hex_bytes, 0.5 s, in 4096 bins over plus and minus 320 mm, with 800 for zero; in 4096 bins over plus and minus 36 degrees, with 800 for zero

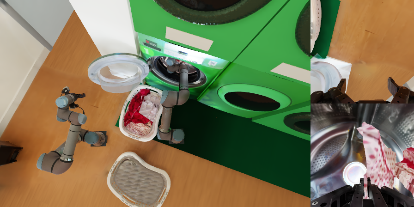R 299 1551 1011, 52 31 80, -16 95 -26, 9. L -685 1473 454, -2 88 47, -100 1 -5, 87. Camera 2087, 0 97 24, 100 0 0

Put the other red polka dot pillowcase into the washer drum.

82E9B48054CF81C806FEE800800800800800800009
